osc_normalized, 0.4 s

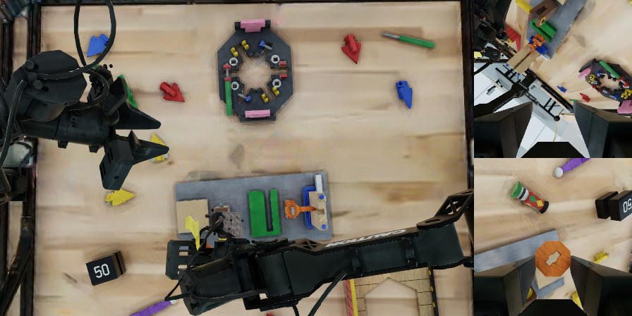R -123 76 98, -2 50 -87, 8 87 49, 36. L 69 136 223, -11 -79 -61, 75 34 -57, 50. Camera 3 -4 870, 5 3 -100, 0 -100 -3

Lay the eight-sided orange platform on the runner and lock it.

[0.144, 0.017, 0.018, 0.074, -0.113, -0.061, 1.00, 0.032, -0.062, -0.010, 0.067, 0.128, 0.037, -0.23]
